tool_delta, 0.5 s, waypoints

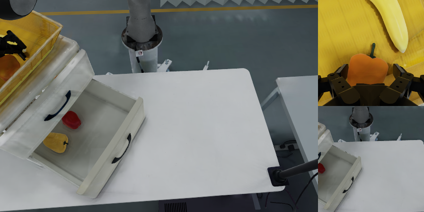R -442 482 392, -14 98 17, 72 -2 70, 82. Camera 862, 0 88 47, 100 -1 0

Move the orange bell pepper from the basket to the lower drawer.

R499505502503499500440
